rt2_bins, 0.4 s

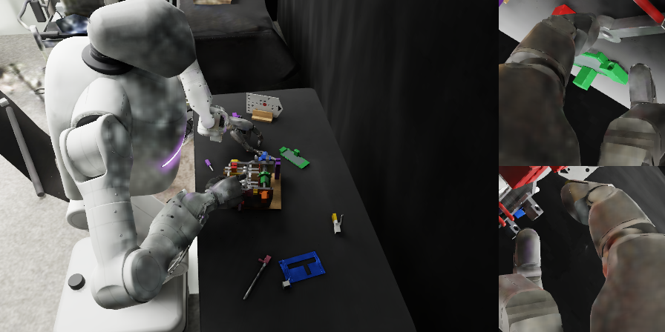R 294 -27 145, 16 78 -60, -98 17 -4, 28, tips -46 -76 197, -43 -112 198, -24 -78 97, -5 -82 91, 16 -87 80. L 406 240 26, 43 -41 -81, 68 73 -1, 32, tips -46 74 197, -45 116 197, -25 77 99, -5 79 94, 14 83 85. Camera 259 -829 1058, 8 68 -73, 99 -12 0

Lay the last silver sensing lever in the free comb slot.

0 128 128 128 128 128 128 170 128 128 128 128 128 128 128 128 128 128 128 128 128 128 128 131 126 125 128 127 128 170 128 128 128 128 128 128 128 128 128 128 128 128 128 128 128
